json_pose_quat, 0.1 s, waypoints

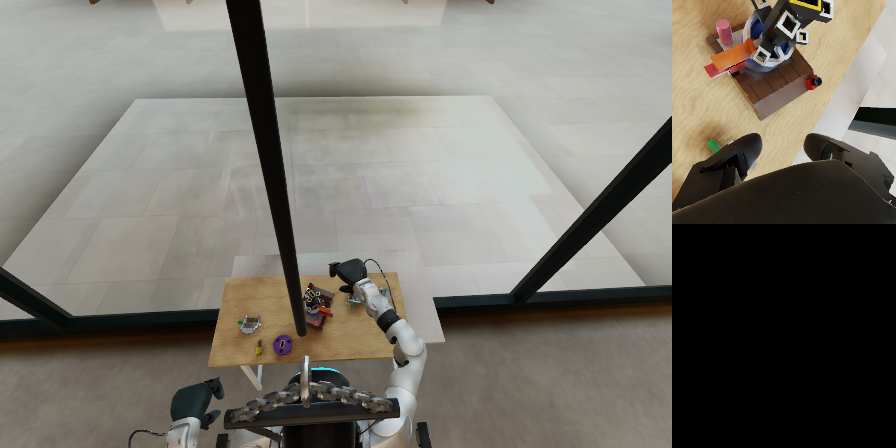R 431 -58 193, 12 48 -87, 74 54 41, 37, tips -27 56 126, -28 101 124, -58 39 54. L 102 264 168, 9 -31 -95, 99 -7 12, 22, tips 13 66 125, 12 90 123, 46 35 50. Camera -75 -17 1056, 66 -4 -75, -5 -100 1
{"right": {"position": [0.431, -0.058, 0.193], "rotation": [0.047, -0.408, -0.875, -0.254], "gripper": 0.037, "thumb": [-0.027, 0.056, 0.126], "index": [-0.028, 0.101, 0.124], "middle": [-0.058, 0.039, 0.054]}, "left": {"position": [0.102, 0.264, 0.168], "rotation": [0.146, 0.726, 0.668, -0.070], "gripper": 0.022, "thumb": [0.013, 0.066, 0.125], "index": [0.012, 0.090, 0.123], "middle": [0.046, 0.035, 0.050]}}

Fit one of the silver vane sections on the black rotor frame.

{"right": {"position": [0.427, -0.082, 0.177], "rotation": [-0.101, -0.367, -0.885, -0.267], "gripper": 0.028, "thumb": [-0.026, 0.059, 0.125], "index": [-0.027, 0.099, 0.124]}, "left": {"position": [0.101, 0.264, 0.168], "rotation": [0.146, 0.727, 0.667, -0.071], "gripper": 0.026, "thumb": [0.013, 0.067, 0.125], "index": [0.012, 0.089, 0.123]}}
